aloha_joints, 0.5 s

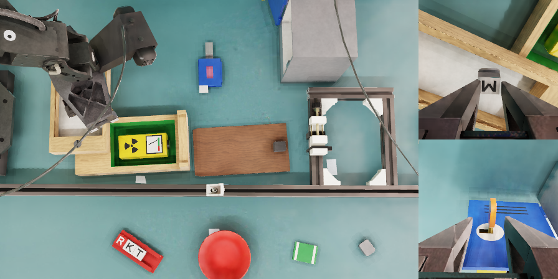R joints -39 21 -5 1 74 126, 283 -111 126, 1 1 -100, -96 -26 -2, 29. L joints 9 -8 44 -1 56 -18, 38 215 91, 0 3 -100, -89 -46 -1, 18. Camera -162 14 804, 18 1 -98, 1 -100 -1
[0.154, -0.144, 0.761, -0.013, 0.979, -0.310, 0.26, -0.681, 0.362, -0.093, 0.009, 1.284, 2.192, 0.43]

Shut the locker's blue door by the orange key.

[-0.224, 0.142, 0.353, -0.008, 1.080, -0.448, 0.00, -0.672, 0.388, -0.036, 0.010, 1.217, 2.194, 0.41]
